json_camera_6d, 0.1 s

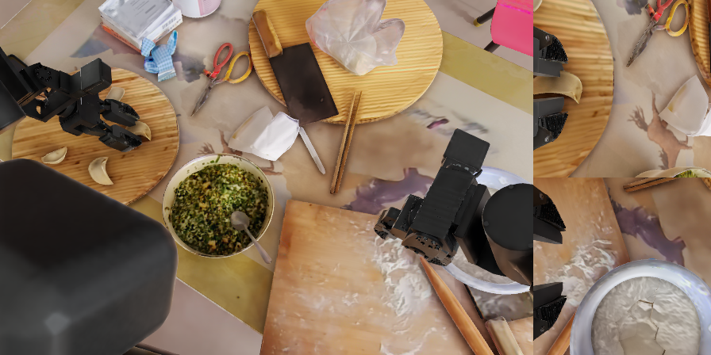R 230 107 863, 8 28 96, 87 45 -21, 45. L -271 -94 1098, 57 24 79, 18 90 -39, 23. Camera 995, 0 -42 -91
{"right": {"position": [0.230, 0.107, 0.863], "rotation": [0.487, -0.848, 0.209, 0.869, 0.448, -0.209], "gripper": 0.045}, "left": {"position": [-0.271, -0.094, 1.098], "rotation": [0.806, -0.361, -0.469, 0.175, 0.902, -0.394], "gripper": 0.023}}

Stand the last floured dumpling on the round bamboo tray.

{"right": {"position": [0.230, 0.107, 0.863], "rotation": [0.488, -0.847, 0.209, 0.869, 0.449, -0.209], "gripper": 0.046}, "left": {"position": [-0.271, -0.092, 1.100], "rotation": [0.808, -0.359, -0.467, 0.172, 0.902, -0.396], "gripper": 0.021}}
